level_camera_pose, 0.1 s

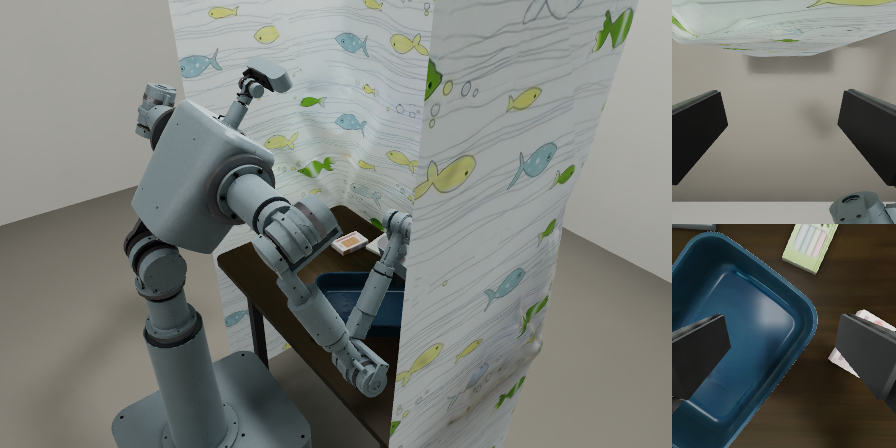R 213 956 1065, 26 94 22, 60 2 -80, 88. L -321 757 1672, 2 100 -3, -80 0 -60, 88. Camera 1130, 0 56 83, 100 0 0
R553739516526594522560502420088 L420689668502600497420500440088

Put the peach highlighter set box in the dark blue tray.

R546741529529592525562502422088
